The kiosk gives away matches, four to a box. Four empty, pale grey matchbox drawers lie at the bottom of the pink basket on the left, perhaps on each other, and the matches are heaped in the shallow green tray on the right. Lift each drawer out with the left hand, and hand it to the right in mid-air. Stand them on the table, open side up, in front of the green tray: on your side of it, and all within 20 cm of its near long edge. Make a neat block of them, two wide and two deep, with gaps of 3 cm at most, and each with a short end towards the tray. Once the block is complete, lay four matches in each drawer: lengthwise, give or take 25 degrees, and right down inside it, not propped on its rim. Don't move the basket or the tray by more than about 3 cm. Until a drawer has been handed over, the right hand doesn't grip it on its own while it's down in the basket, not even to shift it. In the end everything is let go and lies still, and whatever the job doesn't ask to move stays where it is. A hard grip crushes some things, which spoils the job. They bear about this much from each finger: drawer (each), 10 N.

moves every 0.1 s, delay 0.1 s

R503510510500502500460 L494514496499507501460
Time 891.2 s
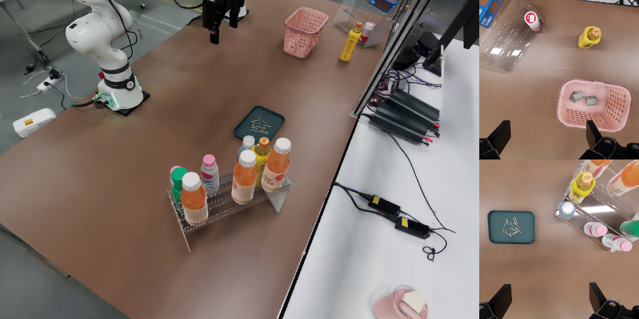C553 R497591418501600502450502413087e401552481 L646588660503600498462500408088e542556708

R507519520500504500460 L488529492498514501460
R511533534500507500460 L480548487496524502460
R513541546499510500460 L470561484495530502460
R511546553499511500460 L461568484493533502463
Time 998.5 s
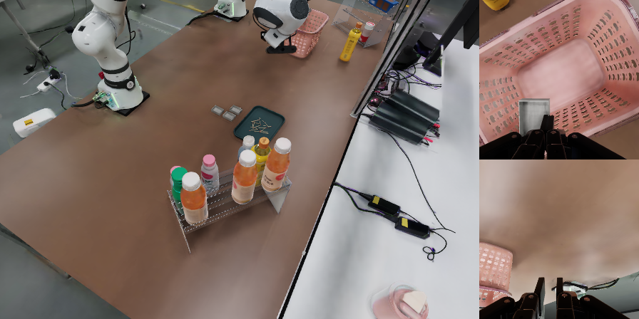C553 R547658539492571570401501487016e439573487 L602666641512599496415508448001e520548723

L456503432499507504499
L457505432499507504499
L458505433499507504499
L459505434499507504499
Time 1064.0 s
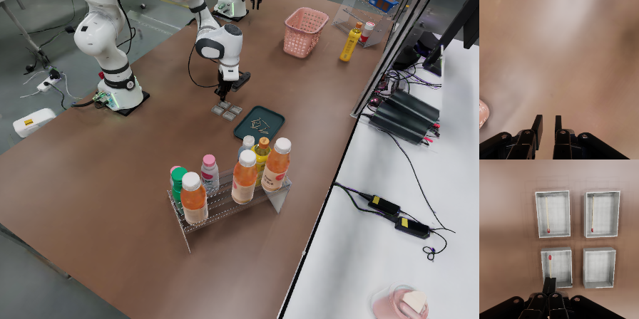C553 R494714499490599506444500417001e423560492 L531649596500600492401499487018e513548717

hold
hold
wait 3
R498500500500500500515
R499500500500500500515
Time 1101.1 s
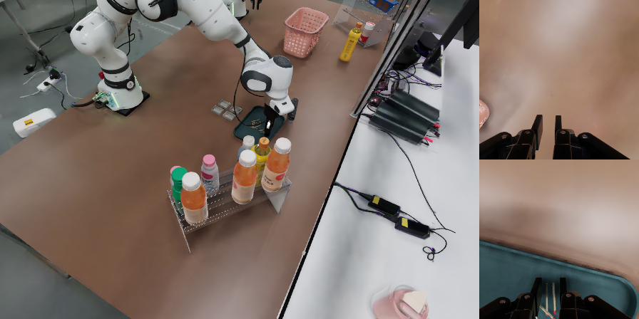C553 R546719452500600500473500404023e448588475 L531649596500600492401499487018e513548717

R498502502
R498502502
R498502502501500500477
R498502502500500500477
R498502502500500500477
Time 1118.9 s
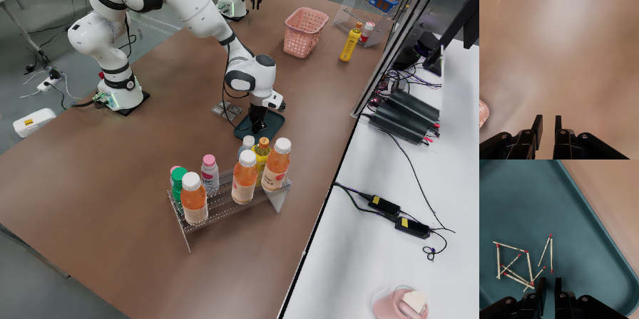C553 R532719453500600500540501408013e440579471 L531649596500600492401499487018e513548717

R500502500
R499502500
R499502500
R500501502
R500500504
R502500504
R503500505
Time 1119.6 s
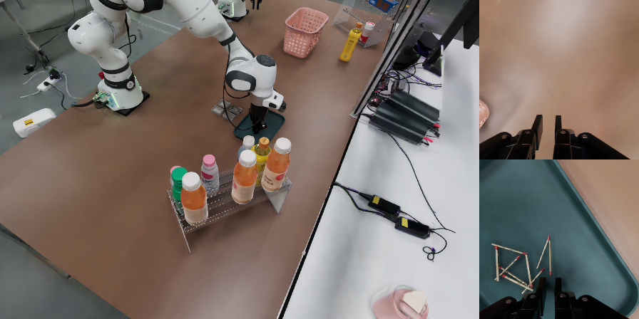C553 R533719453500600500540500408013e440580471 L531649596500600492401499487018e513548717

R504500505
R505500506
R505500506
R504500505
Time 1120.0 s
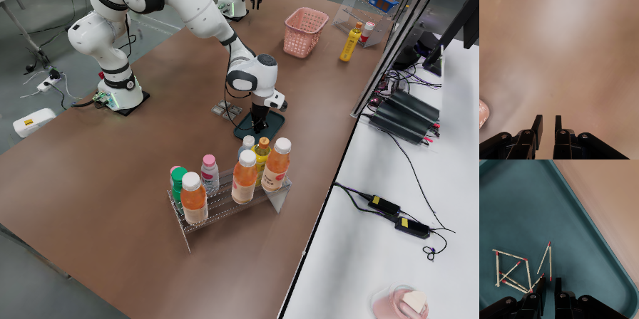C553 R534719454501600500541500409013e441580471 L531649596500600492401499487018e513548717

R502500504
R499500503
R498500503
R497500503
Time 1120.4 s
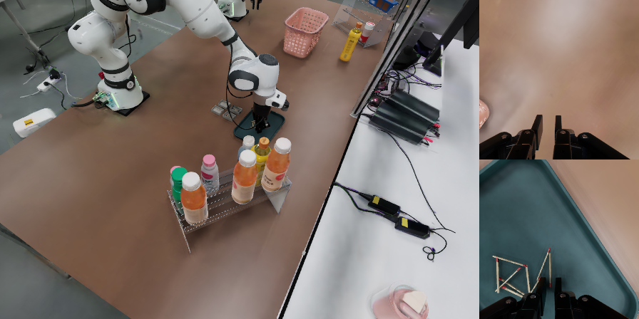C553 R536719455501600500541500409013e441581471 L531649596500600492401499487018e513548717

R497500503
R497500503
R497500502
R497500502
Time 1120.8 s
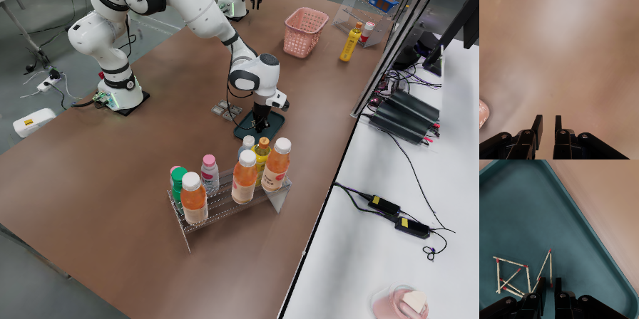C553 R536719455500600500540500408013e442581471 L531649596500600492401499487018e513548717

R497500501
R498500500
R498500500
R498500500
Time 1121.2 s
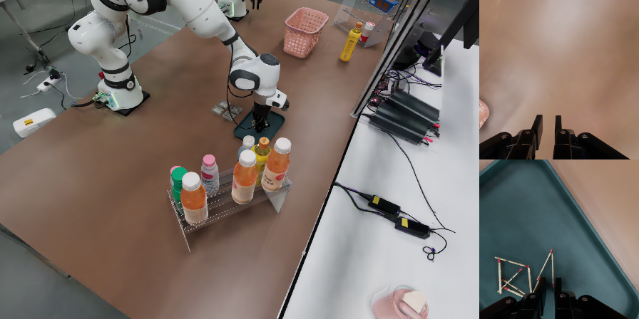C553 R536719455500600500540500408013e442581471 L531649596500600492401499487018e513548717

R498500500
R498500500
R498501500500500500486
R498502500500501500486
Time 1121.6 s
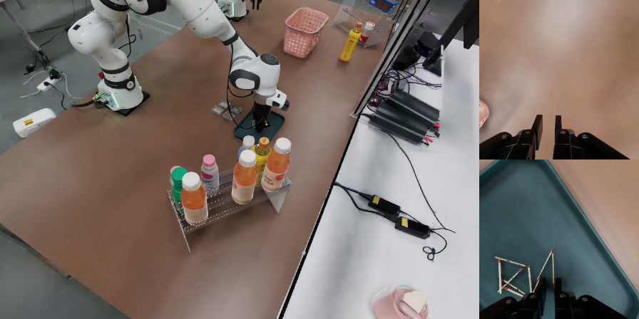C553 R536719455500600500540500408013e442581471 L531649596500600492401499487018e513548717

R498500500500501500487
R499499497
R499489497
R499479497
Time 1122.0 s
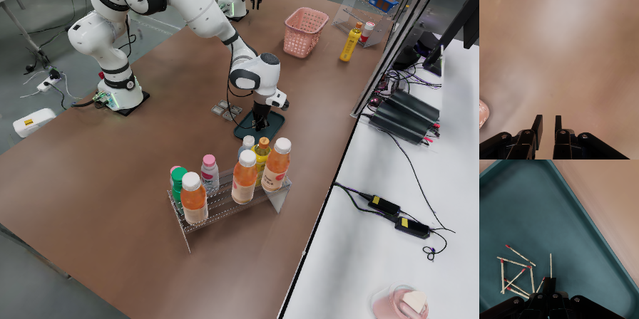C553 R535719456499600500539501408000e442581472 L531649596500600492401499487018e513548717

R496461500500507499499
R493442502500513499499
R485444509500527499499
R476453516500538498499
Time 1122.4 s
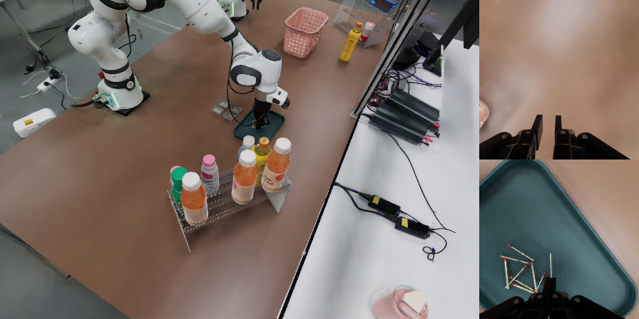C553 R535713456498600500531500405000e440578473 L531649596500600492401499487018e513548717

R468469523501546498499
R463481525501549498499
R465486522501547498499
R469486519500544496499
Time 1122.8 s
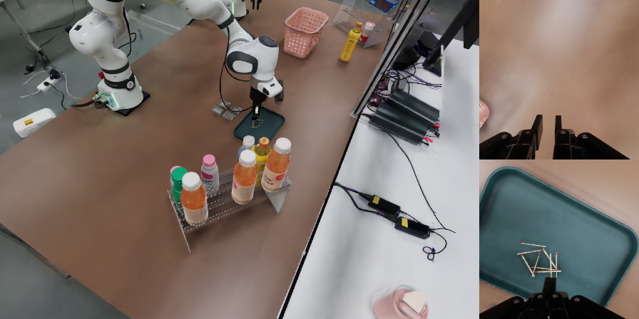C553 R529707462497600500486499401000e435571478 L531649596500600492401499487018e513548717

R475485514500536496499
R480484511501529495499
R486484506501518495499
R492484502501510495499
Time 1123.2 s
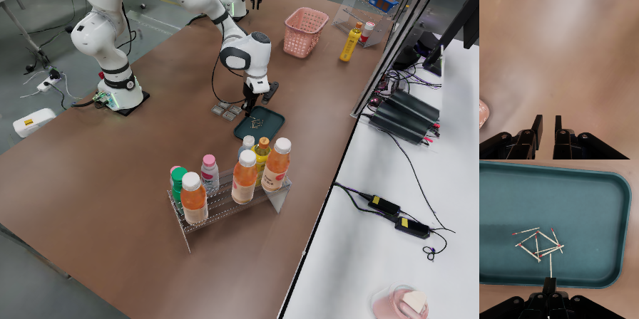C553 R523707467496600499453497412001e432568483 L531649596500600492401499487018e513548717

R495485500501505496499
R497486500502503496499
R498486501502502496499
R498486501502502496499
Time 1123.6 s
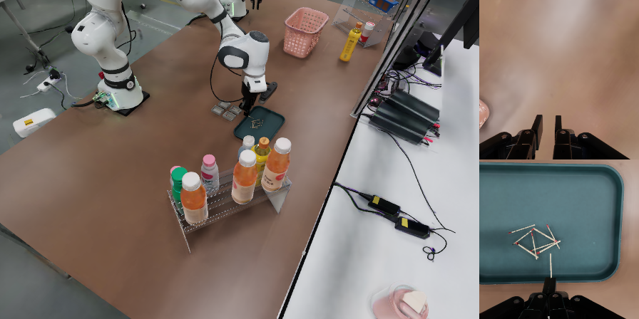C553 R521707467497600499448497415001e431567483 L531649596500600492401499487018e513548717

R497487501501501496499
R497490501
R497494501
R498499500
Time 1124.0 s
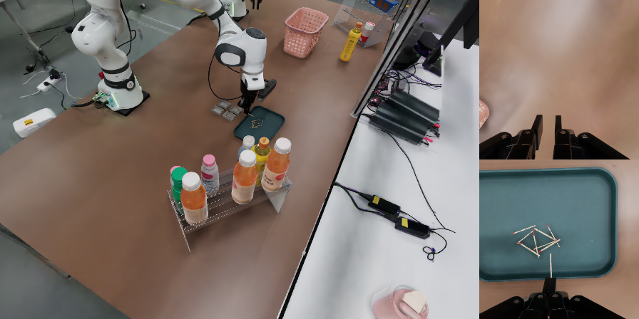C553 R521703468500600500446500416001e428565484 L531649596500600492401499487018e513548717

R501502499
R502503499
R503503499
R503503500
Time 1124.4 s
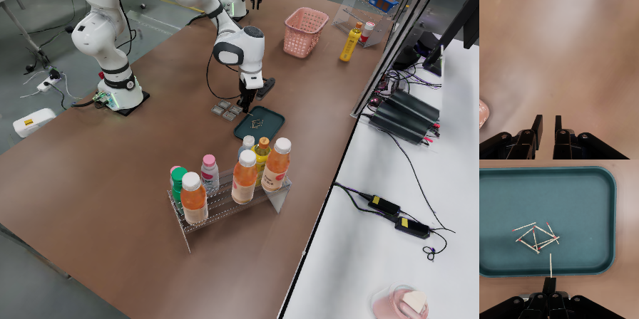C553 R520702468500600500447500415001e427564485 L531649596500600492401499487018e513548717

R503503500
R503503500
R503503500
R503503500
R503503500
R503503500
R503502500
R503501500
R503500499
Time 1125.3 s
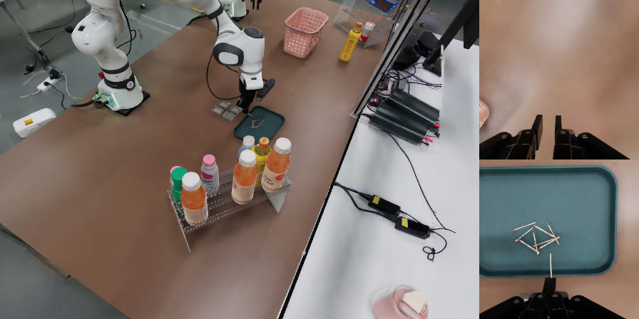C553 R520703468500600500447500415001e428564484 L531649596500600492401499487018e513548717

R503499500
hold
hold
hold
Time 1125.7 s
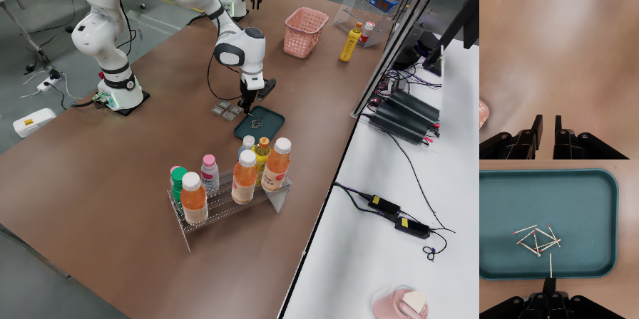C553 R521703467501600500447500415001e428565484 L531649596500600492401499487018e513548717

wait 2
R486500513501500502499
R474501526502500504499
R458501542503501506499
R444499552504501507499
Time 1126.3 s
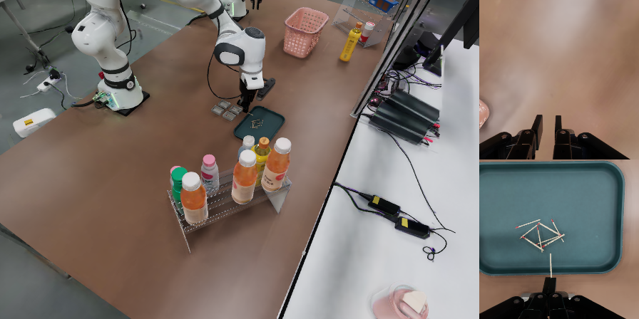C553 R519705471499600502448501415001e428564485 L531649596500600492401499487018e513548717

R435494556503502507499
R430490556503503507499
R434491549502504506499
R439494542501504505499
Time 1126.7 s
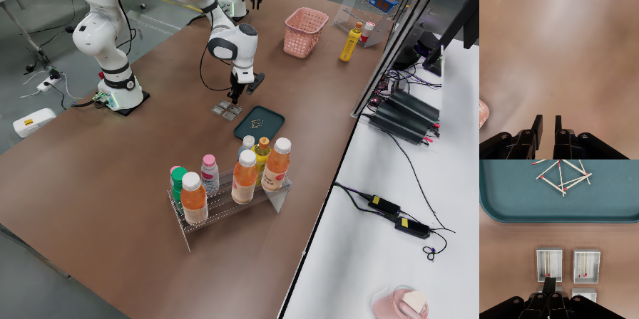C553 R506707489491599507448501414001e425562489 L531649596500600492401499487018e513548717

R455503525500503503499
R469511512499503501499
R482513502499503500499
R489513498499504499499
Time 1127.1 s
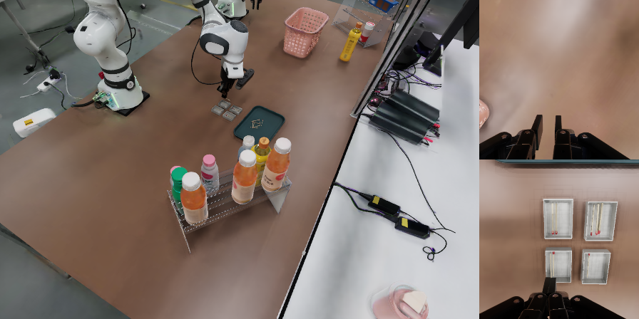C553 R495709499486599509448500414001e421559492 L531649596500600492401499487018e513548717

R493512498499504499499
R495511498499504499499
R495509498499503499499
R495507498499503499499
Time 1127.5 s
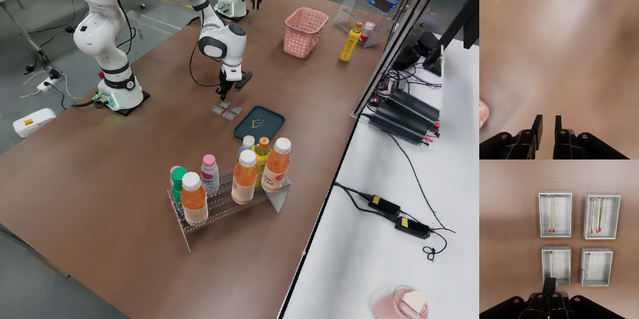C553 R494712499486599509448500415001e422560491 L531649596500600492401499487018e513548717

R496504498499503499499
R496503498499503498499
R496501498499503498499
R496501498499503499499
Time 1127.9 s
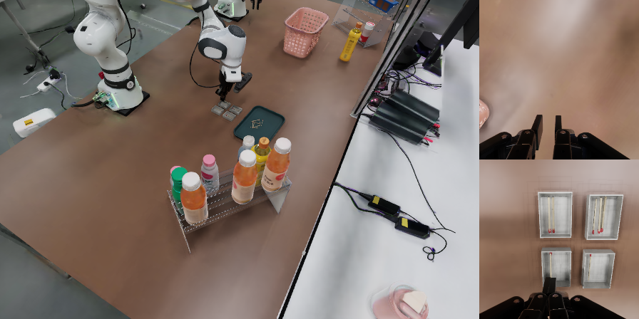C553 R494714499486599509448501415001e423561491 L531649596500600492401499487018e513548717

R495501498499503499499
R495501498499503499499
R495501498499503499499
R495500498
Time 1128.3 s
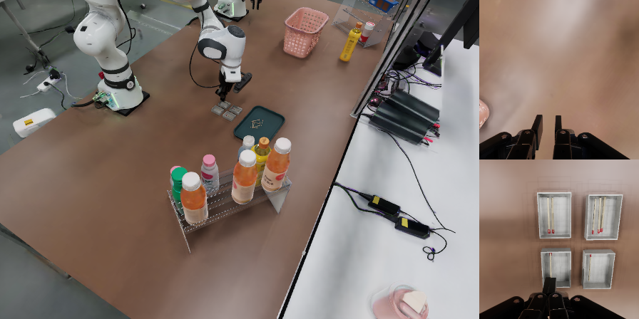C553 R494714499487599509447501415001e423561491 L531649596500600492401499487018e513548717

R497499498
R499497498
R500496498
R500496499
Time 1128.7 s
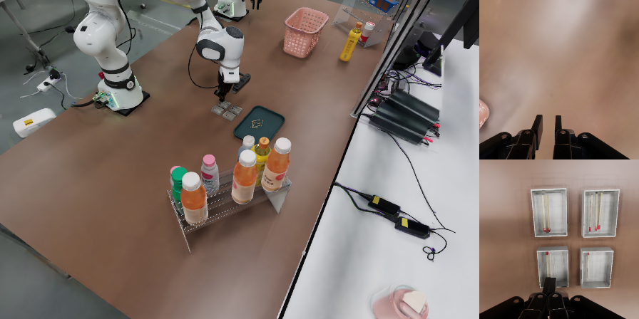C553 R493715498487599509445501416001e423561491 L531649596500600492401499487018e513548717

R500496499
R500496499
R499496499
R499497499
R498499500
R497500500
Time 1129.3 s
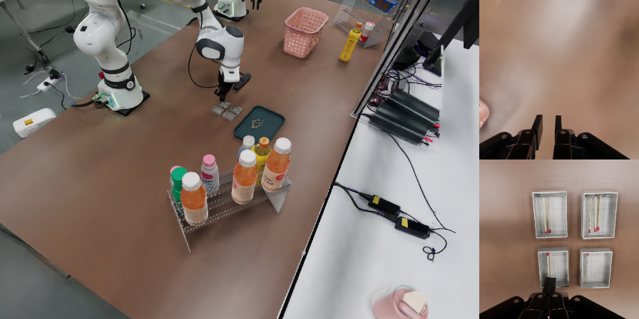C553 R493714498488599509445501416001e423560491 L531649596500600492401499487018e513548717

R498500500
hold
hold
hold
R500500500499499500514
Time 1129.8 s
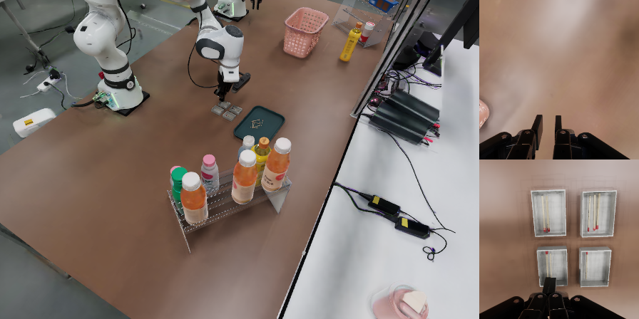C553 R493714498488599509445501416001e422560491 L531649596500600492401499487018e513548717

R500500500499499500509
R500500500499499500509
hold
hold
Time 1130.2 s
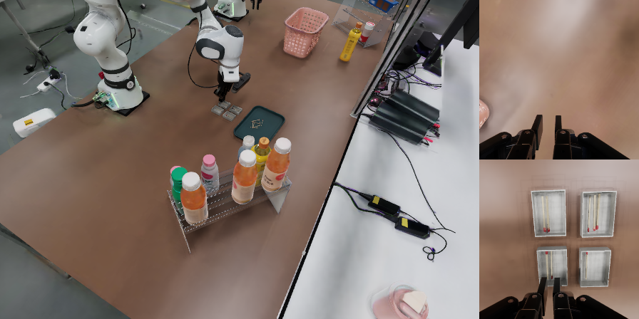C553 R493714498488599509446501416010e422560491 L531649596500600492401499487018e513548717

hold
hold
hold
hold
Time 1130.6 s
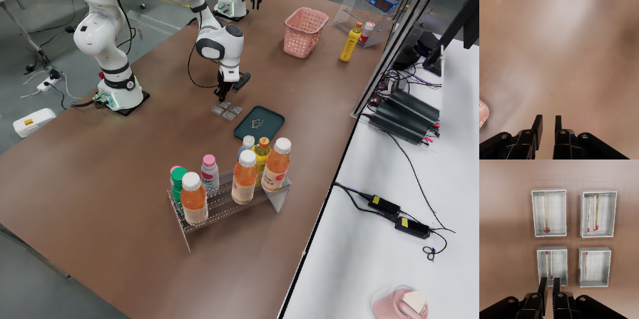C553 R493714498488599508446500416010e422560491 L531649596500600492401499487018e513548717

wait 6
R504483497500503500500
R508466496499506500500
R530467486497521499500
R551473478495534498500
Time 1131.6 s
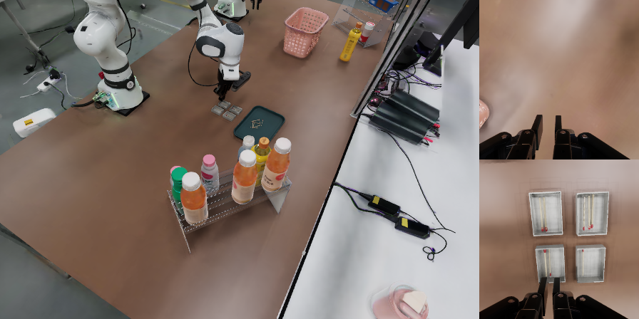C553 R493710497488599507442499419010e421559492 L531649596500600492401499487018e513548717

R566488471494542498500
R574502468494546499500
R578513468494547499500
R581521468495548499500
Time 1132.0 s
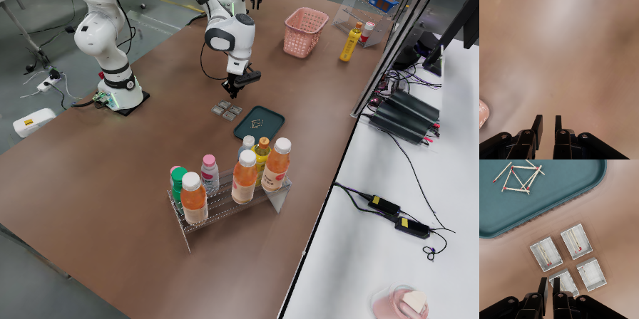C553 R509700488494600505413497451010e421559491 L531649596500600492401499487018e513548717

R582525468495548499500
R582525468496547498500
R573529473497541498500
R564532479499534498500
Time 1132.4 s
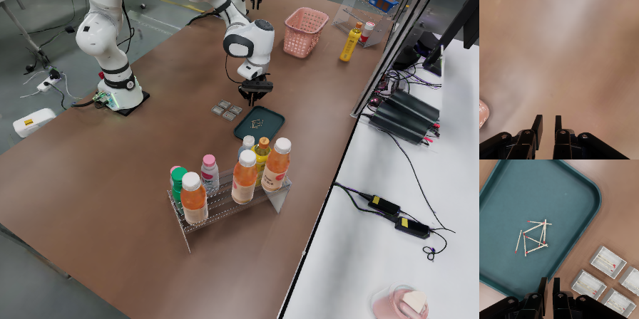C553 R529701477499600500400499500010e432567491 L531649596500600492401499487018e513548717

R545538490501522499500
R530542497502512500500
R518540502502506501500
R513536503502503501500
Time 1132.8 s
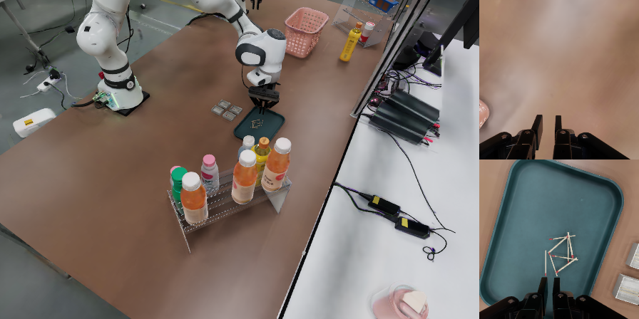C553 R539707471500600497403500523010e441576491 L531649596500600492401499487018e513548717

R512529503503502500500
R512525503503502499500
R512523503503501499500
R512523502502501498500
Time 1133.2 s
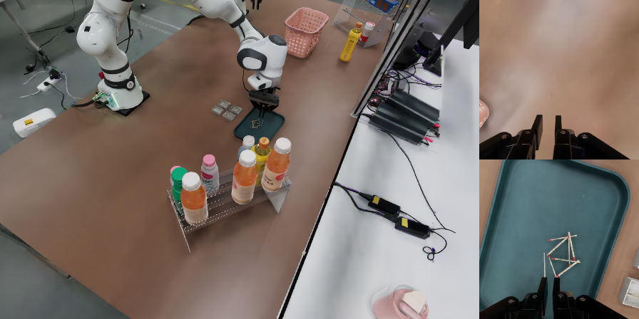C553 R540712472498600497403499524010e444578491 L531649596500600492401499487018e513548717

R512524502502501498500
R511525503502501498500
R510524503503501499500
R510523503503501499500
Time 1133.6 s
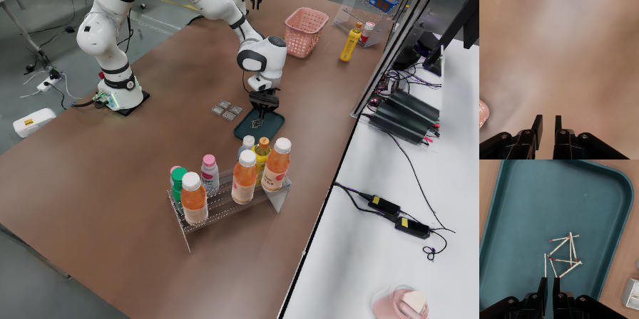C553 R540713472499600497403499524010e444579491 L531649596500600492401499487018e513548717

R511521503503501499500
R511520503503501499500
R511520503502501498500
R511521503502501498500
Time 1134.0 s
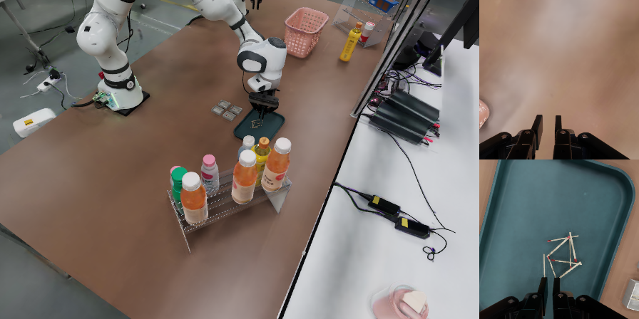C553 R540714472499600498403499524010e445580491 L531649596500600492401499487018e513548717

R509521502
R505517501
R503512501
R502508501
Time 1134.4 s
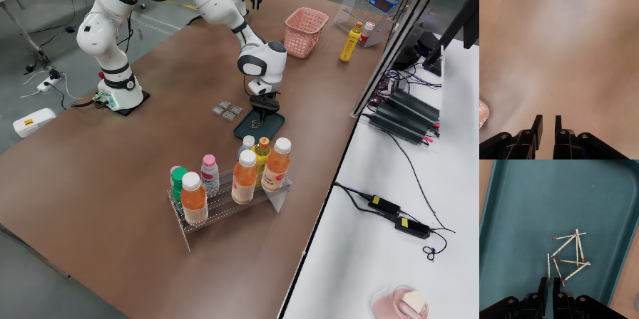C553 R542718472500600498403500526010e447582491 L531649596500600492401499487018e513548717

R502506501
R502506501
R501506501
R501505500
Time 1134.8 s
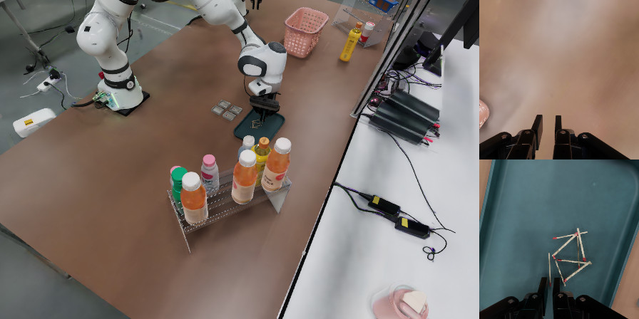C553 R542718472500600499403500526010e447583491 L531649596500600492401499487018e513548717

R501504500
R500502499
R500502499
R500502499
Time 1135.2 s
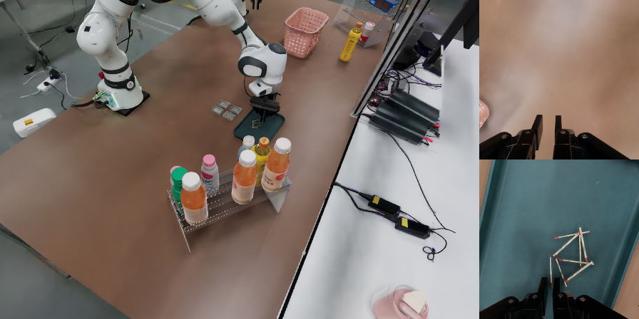C553 R542719472500600499403501525010e447583491 L531649596500600492401499487018e513548717

R500502499
R499502499
R499502499
R499502499
R499502499500500501490
